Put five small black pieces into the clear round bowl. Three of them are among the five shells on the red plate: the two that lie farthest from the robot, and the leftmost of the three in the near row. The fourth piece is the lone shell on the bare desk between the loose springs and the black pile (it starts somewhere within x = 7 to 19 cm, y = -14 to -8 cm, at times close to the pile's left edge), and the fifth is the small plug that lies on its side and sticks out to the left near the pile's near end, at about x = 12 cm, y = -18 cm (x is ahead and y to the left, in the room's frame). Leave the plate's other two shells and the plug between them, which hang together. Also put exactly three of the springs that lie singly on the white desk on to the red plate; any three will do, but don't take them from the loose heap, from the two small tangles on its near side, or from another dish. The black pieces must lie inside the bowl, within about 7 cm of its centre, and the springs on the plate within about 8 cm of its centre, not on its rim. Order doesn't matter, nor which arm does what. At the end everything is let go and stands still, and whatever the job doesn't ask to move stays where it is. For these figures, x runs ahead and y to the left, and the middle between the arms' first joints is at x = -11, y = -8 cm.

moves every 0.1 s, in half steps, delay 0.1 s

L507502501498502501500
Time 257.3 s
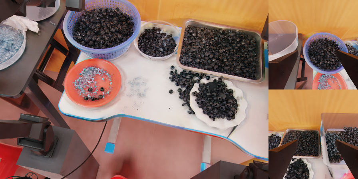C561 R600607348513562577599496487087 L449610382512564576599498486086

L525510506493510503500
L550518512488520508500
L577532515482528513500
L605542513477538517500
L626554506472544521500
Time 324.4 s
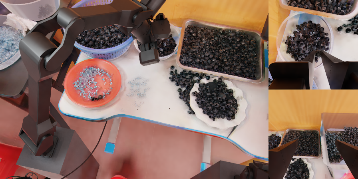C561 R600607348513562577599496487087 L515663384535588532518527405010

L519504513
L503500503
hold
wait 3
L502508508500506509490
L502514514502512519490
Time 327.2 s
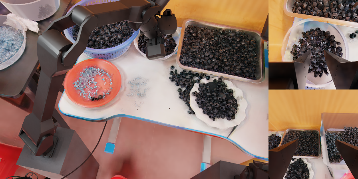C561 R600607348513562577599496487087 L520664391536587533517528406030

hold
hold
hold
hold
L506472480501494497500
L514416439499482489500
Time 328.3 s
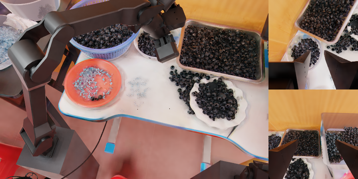C561 R600607348513562577599496487087 L523644375541582539536525410030

L499500498
hold
hold
hold
hold
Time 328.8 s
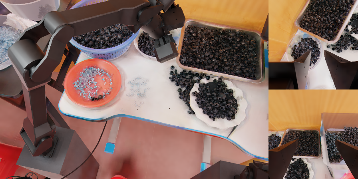C561 R600607348513562577599496487087 L523644375541582539536525410030

hold
hold
hold
hold
hold
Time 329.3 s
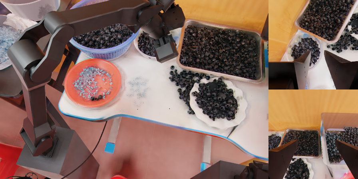C561 R600607348513562577599496487087 L523644375541582539536525410030

hold
hold
hold
hold
hold
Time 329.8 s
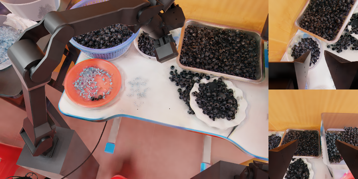C561 R600607348513562577599496487087 L523644375541582539536525410030

done
